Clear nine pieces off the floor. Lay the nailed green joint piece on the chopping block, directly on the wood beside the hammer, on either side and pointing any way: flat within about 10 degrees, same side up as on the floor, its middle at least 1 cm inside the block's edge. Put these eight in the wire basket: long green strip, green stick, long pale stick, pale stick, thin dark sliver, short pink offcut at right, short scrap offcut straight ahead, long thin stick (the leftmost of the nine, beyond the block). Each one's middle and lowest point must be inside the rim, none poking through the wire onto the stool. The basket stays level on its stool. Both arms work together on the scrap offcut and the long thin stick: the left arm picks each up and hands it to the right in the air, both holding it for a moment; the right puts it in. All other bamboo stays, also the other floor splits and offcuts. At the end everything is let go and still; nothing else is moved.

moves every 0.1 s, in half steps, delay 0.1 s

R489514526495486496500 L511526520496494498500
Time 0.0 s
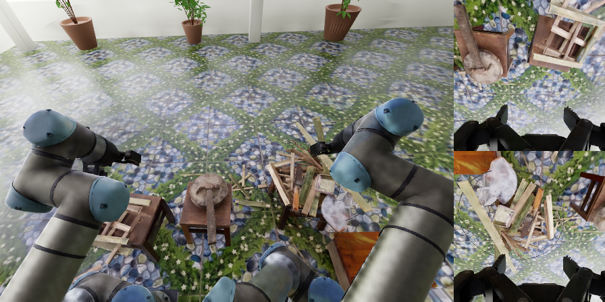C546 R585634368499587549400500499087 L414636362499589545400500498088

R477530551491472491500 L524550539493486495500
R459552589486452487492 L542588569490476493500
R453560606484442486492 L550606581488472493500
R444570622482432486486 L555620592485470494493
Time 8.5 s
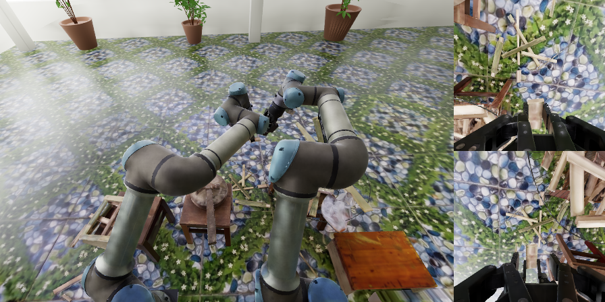C546 R546683453465593495514500401050 L533695451527596504486500599025

L500496500
hold
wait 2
R489524500501500503500
R480546500499500506500
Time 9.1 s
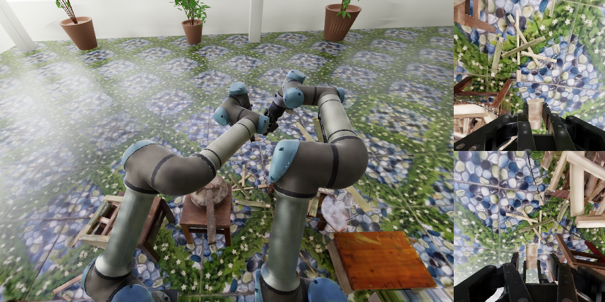C546 R546683453465593495514500401050 L533694451527596504486500599025

R472564499
R472562499
R476554496
R482542496
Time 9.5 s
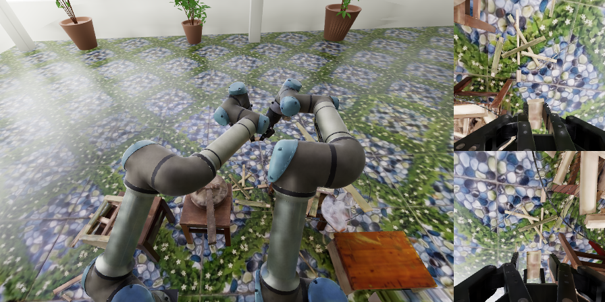C546 R542693453462592495514500401050 L533694451527596504486500599025

R490522498500500500460
R494510499500500500460
R496502498500500500460
R498502499500500500466
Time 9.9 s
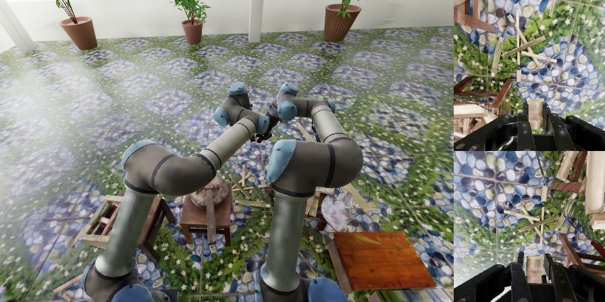C546 R540697452462592495514500401029 L533694451527596504486500599025

R498502499500500500475
R498500499500500500475
R498500499500500500475
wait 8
L500498500500500500518
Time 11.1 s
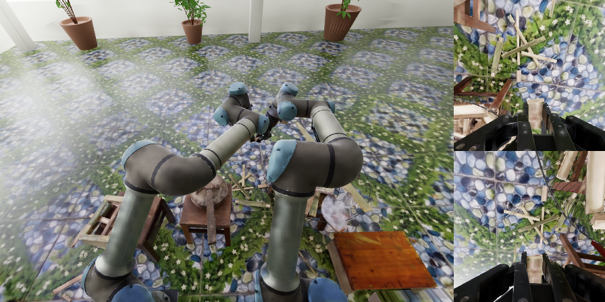C546 R540697452462592495514500401024 L532694451527596504486500599025

L500498500500500500518
L477474497500500500518
L453454492500500500510
R531502505 L410438491
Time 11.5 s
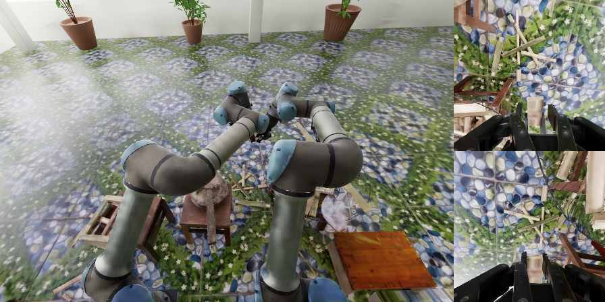C546 R540697452462592495514500401024 L531691450527596504486500599043

R561502510 L386440491499502502500
R610500509 L361480498499502506500
R631496505 L356518504499504508500
R648490482 L357574511499504508500
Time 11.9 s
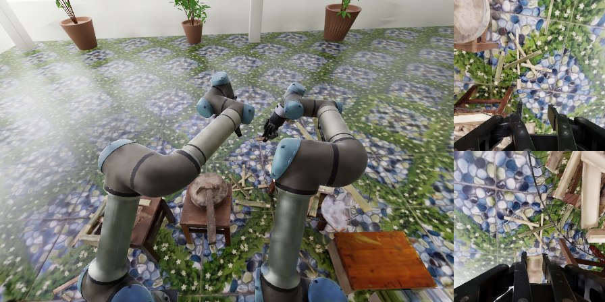C546 R552697453462592495514500401024 L511683449526596504487500599043

R645484463 L366592515499506508500
R631478427501498498490 L379616517500504509500
R617472407501496498490 L385622519500504511500
R597474383501494498490 L390634517498504510500
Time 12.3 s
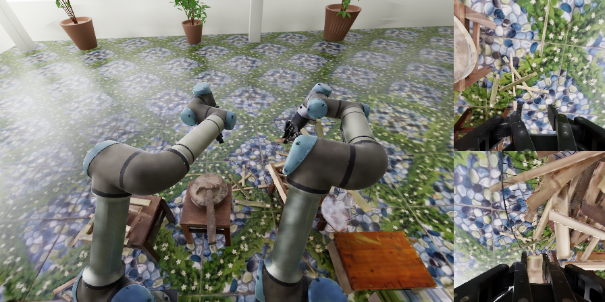C546 R577695445462593494515500401024 L488699452522598503490499599043

R589476378501494498490 L392634518498506510500
R578488368502496496490 L396638518499506508495
R573496368502496496490 L398638518499504508495
R562526385 L399640517499504508494
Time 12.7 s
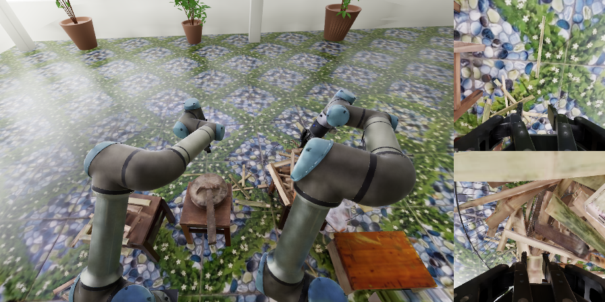C546 R592692423464593493518500402024 L470721456517598502493499600040

R551550404501496498490 L399638517498504510500
R531576439 L399640517498506510500
R521580463 L399638517498504510500
R507570488 L401638517499504508500
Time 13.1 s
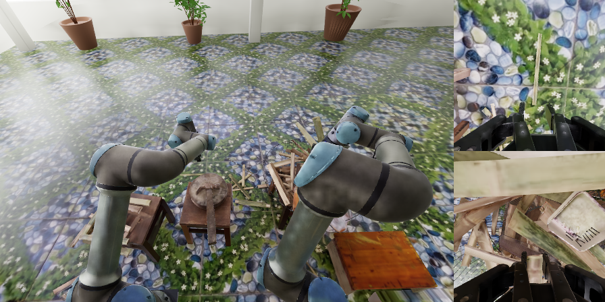C546 R600702407465593493520500402024 L453745459512599501496499600037

R504558495 L402636518499504508500
R502544501 L412624516497506507500
R502538501 L420610513497504507500
R500524500500500500515 L440584508498502505500
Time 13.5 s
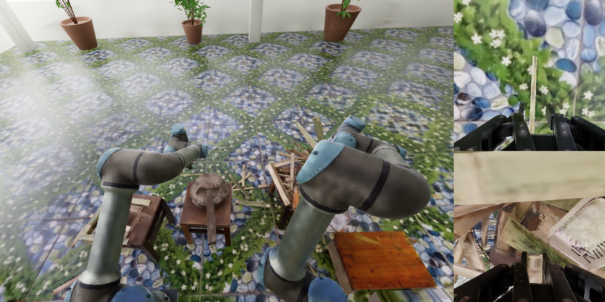C546 R601712406465593493520500402024 L437767463508600501499499600037

R501510498500500500515 L452568505500502504500
R500500500500500500515 L474538499
R502500501500500500509 L486522498
L495508496
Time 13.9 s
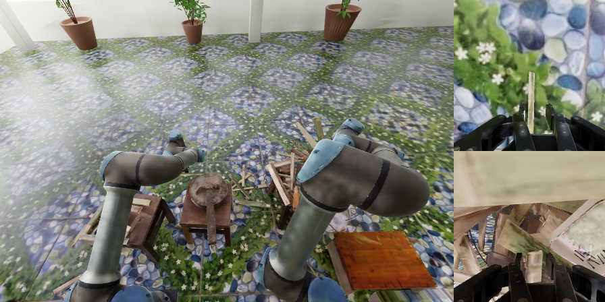C546 R601714406465593493520500402039 L430777465506600501501499600037

L495506496
L495506496
L495506496
L495506496
L497504497
L499504497
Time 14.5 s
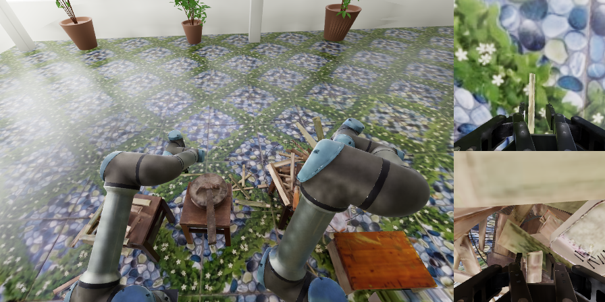C546 R601714406465593493520500402039 L429777464506600501501499600037

hold
hold
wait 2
R503486499 L499518497
R506470501 L498538495
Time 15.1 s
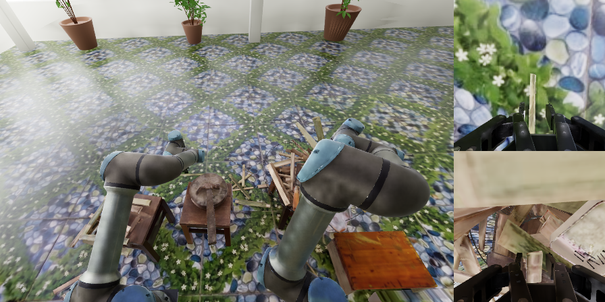C546 R601714406465593493520500402039 L429778464506600500501500600037

R508450501 L498546495
R509440504 L499540497
R503414512 L500526500
R499392522 L501520503
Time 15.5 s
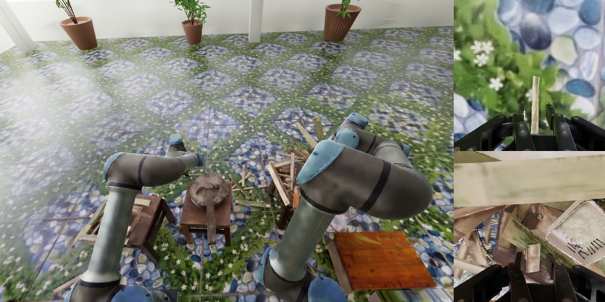C546 R602706406465593493520500402039 L429785463506600500501500600037

R472386549502500496500 L501510503
R449400567 L501510503
R414430591502500496500
R402454599499500497500
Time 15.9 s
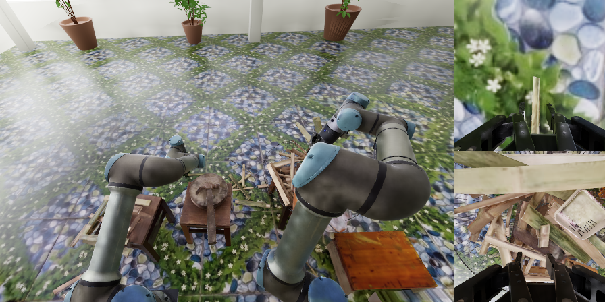C546 R597687415467594493520500402039 L429788463506600500501500600037

R388476606500500496500
R388480606
R387488603502500496500
R387490603
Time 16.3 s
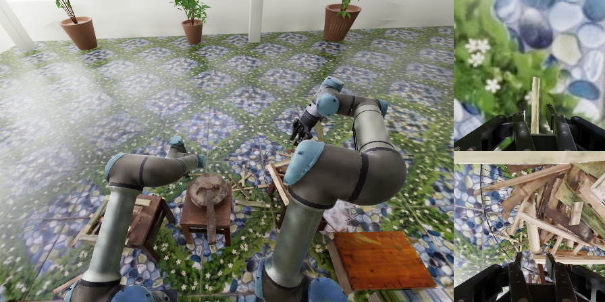C546 R578682434469595493520500402039 L429788463506600500501500600037

R399494591502500496500
R410494580
R433496558
R447498546499500497500
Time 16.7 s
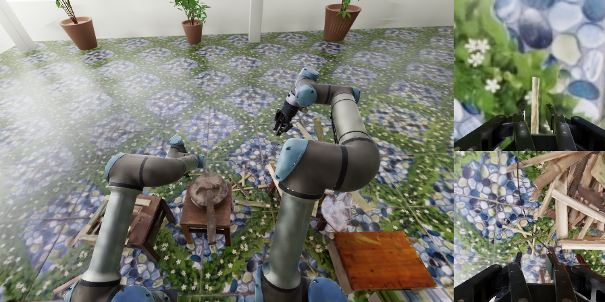C546 R561680450471595494520500402039 L429788463506600500501500600037

R472500525
R486500511
hold
hold
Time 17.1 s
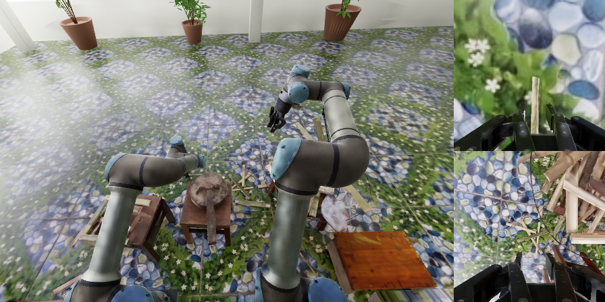C546 R556680454472596494520500402039 L429788463506600500501500600037

hold
L500500500500500500464
L500500500500500500464
L500500500500500500466
L500500500500500500482
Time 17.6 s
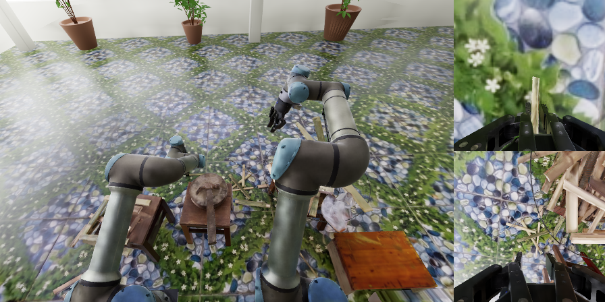C546 R556680454472596494520500402039 L429788463506600500501500600015

L500500500500500500490
L500500500500500500490
L500464500500500500490
L500428500
L521378496
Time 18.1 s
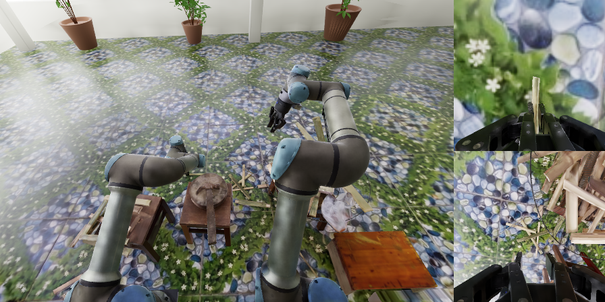C546 R556680454472596494520499402039 L429785463506600500501500600011

L542358494500498500490
L577352488498494499490
L595362487499492497490
L616376485501492498490
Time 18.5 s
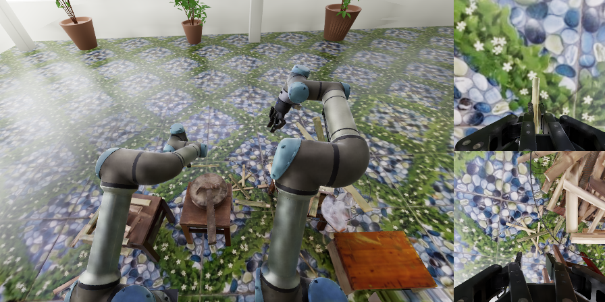C546 R556680454472596494520499402039 L438761462506600500498500600011

L623382484501492498490
L630390483501492498490
L631394481499490497490
L636396484501490498490
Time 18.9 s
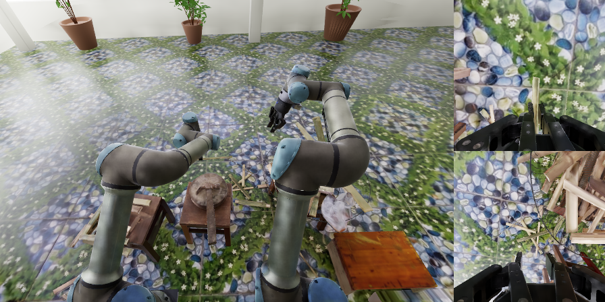C546 R556680454472596494520500402039 L460741459507600500493500600011

L637396482501490498490
L639400483501492498490
L637400482501492498490
L641402482501492498490
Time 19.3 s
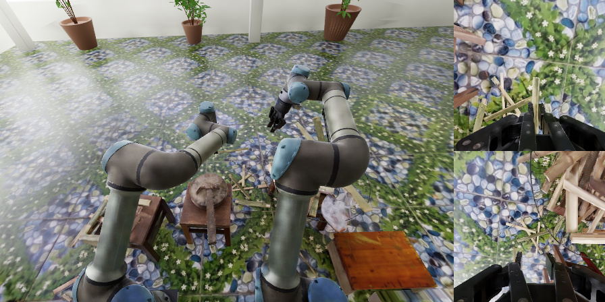C546 R556680454472596494520500402039 L484724456508600501487500599011

L640402481501490498490
L640404481501492498490
L638406480501494498490
L626418481
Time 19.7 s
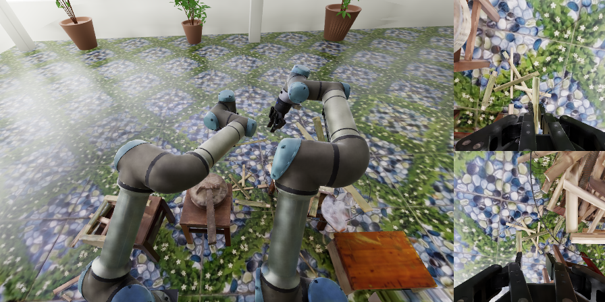C546 R556680454472596494520500402039 L510706453509600502482500598011

L613430482498498499490
L584448487
L567460488
L534482493
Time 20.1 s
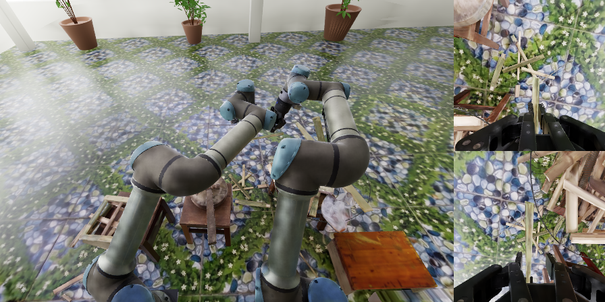C546 R556680454472596494520500402039 L529694450510600502481500598011

L515492496
hold
hold
hold
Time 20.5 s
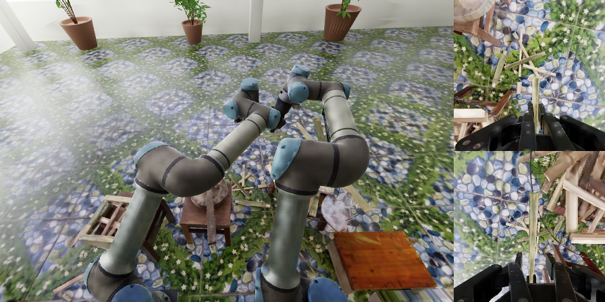C546 R556680454472596494520500402039 L532693450510600501481500598011

hold
R494522499
R486546498
R481564498
R481564498
R486552498
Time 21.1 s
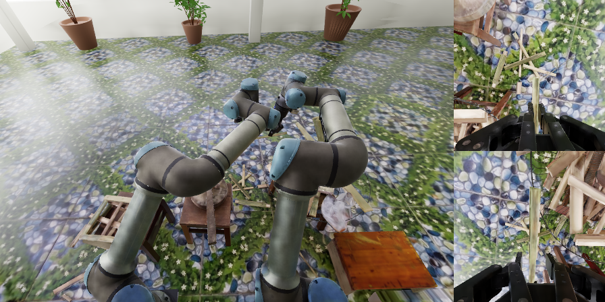C546 R554688454472596494520500402039 L532693450509600501481501598011

R488546497
R494526499500502500460
R496516500500502500460
R499506502500500500461
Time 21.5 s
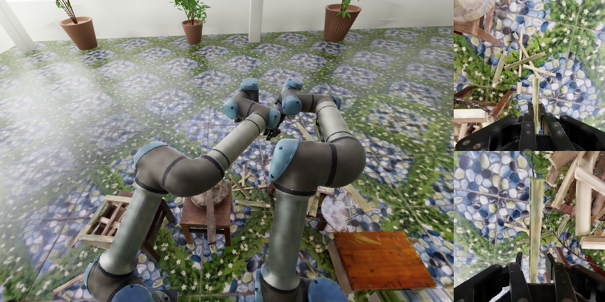C546 R552694454472596494519500402030 L532693450509600501481500598011

R500502500500500500477
R500502500500500500486
R500502500499500502486
R500502500500500500486
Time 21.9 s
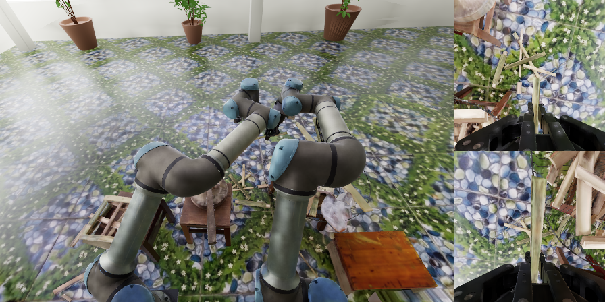C546 R552694454472596494519500402013 L532693450509600501481501598011

hold
hold
hold
hold
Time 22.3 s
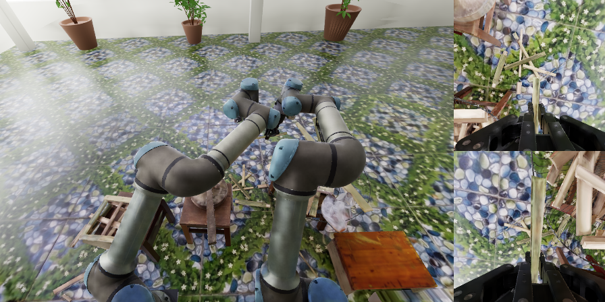C546 R551695454472596494519500402013 L532692450509600501481500598011

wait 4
L500500500502500501518
L500500500502500501518
L497470501500500500518
L496442500500500500507
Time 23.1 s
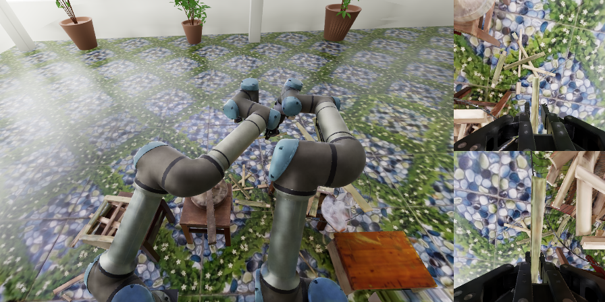C546 R552695454472596494519500402013 L532693450509600502481500598021

R534498506 L495430498499500497500
R568496515 L495446496498502495500
R621494523 L501486494497506488500
R644494526 L507530494495510482500
